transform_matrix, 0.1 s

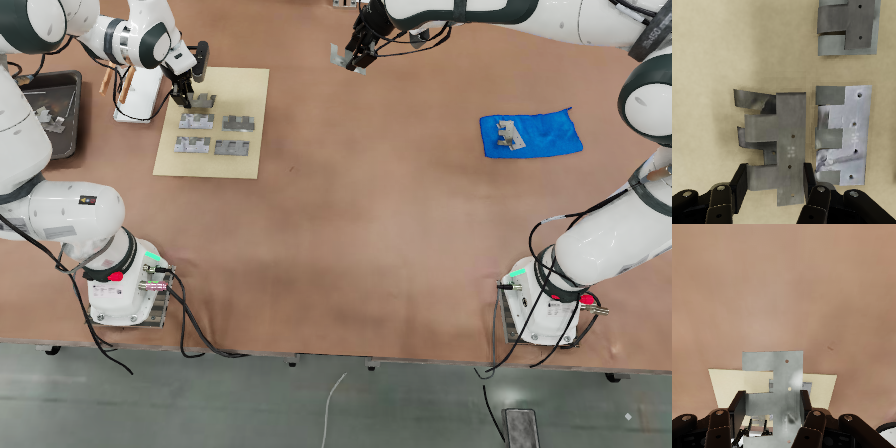R 448 -16 304, 0 44 -90, -100 -5 -3, 51. L 520 465 33, -5 1 -100, -100 -2 5, 51. Camera -285 1 1067, 37 0 -93, 4 -100 2
right matrix: 0.054 -0.999 0.004 0.448 -0.896 -0.047 0.441 -0.016 -0.440 -0.028 -0.897 0.304; gripper: 0.051
left matrix: 0.019 -0.999 -0.047 0.520 -1.000 -0.020 0.013 0.465 -0.014 0.047 -0.999 0.033; gripper: 0.051

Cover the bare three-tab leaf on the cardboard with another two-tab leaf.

right matrix: 0.027 -1.000 -0.011 0.457 -0.881 -0.029 0.472 0.008 -0.473 -0.003 -0.881 0.301; gripper: 0.032
left matrix: 0.023 -0.999 -0.032 0.533 -1.000 -0.023 0.002 0.460 -0.003 0.032 -0.999 0.021; gripper: 0.032
